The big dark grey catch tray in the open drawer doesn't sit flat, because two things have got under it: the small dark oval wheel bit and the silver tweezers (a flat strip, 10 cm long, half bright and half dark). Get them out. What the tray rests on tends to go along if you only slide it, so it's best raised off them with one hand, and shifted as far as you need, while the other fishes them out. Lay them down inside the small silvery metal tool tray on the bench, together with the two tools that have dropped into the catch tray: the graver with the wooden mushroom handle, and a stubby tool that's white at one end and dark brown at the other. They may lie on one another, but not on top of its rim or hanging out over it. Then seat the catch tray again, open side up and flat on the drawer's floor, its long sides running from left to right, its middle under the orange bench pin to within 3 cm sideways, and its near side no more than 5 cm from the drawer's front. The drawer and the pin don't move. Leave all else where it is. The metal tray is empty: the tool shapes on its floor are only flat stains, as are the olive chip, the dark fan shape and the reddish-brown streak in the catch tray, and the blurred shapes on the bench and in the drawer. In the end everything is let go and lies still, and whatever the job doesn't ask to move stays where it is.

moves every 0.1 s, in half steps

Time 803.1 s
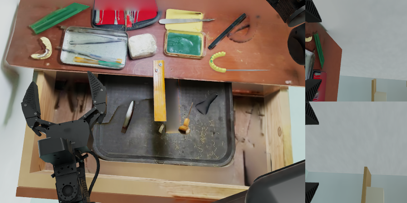C584 R550682370452527583587503550108e614679237 L462684282480525595598502520108e495661137

L502508488487508489485
L503516475474516478485
L504532465466514483472e432482488
L509554463460508487479e430488498
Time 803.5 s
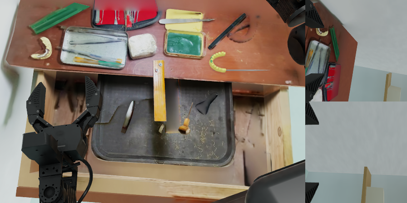C584 R550682370452527583587503550108e614679237 L464691277493546588599491513087e487660137

L526576463455510494472
L535582468458512499480
L544584473460516500472
L552588474460520500480
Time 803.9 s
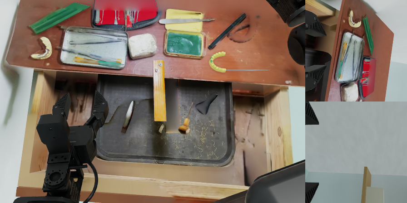C584 R550682370452527583587503550108e614679237 L472709269501572569600492506057e477663143

L551588476461522503473
L555590478462524505481
L557588478463524508488e454530579
L559588477463526508495e462530586
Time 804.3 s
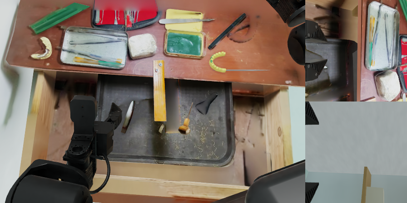C584 R550682370452527583587503550108e614679237 L483728263507589545600497491036e468669157

L547574483469524508500
L538556488476518506500
L536554488478518507500
L533560484476520508500
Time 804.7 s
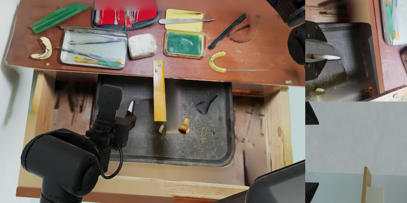C584 R550682370452527583587503550108e614679237 L491741260508596527597499478035e462672172

L531562486475520510500
L523560489475520510500
L514556497485512505500e467488562
L500552506495504502500
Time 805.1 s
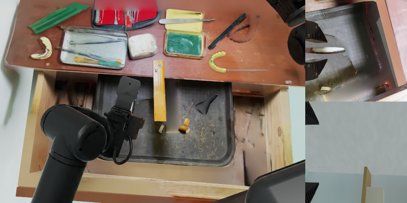C584 R550682370452527583587503550108e614679237 L496752259505599514595499468035e455671186

L498530499
L501508498
hold
hold
hold
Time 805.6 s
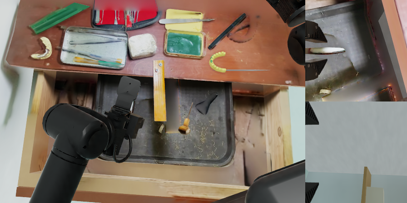C584 R550682370452527583587503550108e615679237 L496755259505599513595499468035e454670187

R508502477492492499485 L501520498
R518504457484484498485 L501536498
R537502435478478496473e582484504 L501536496
R544504416472472494479e595476507 L503526499e484490513
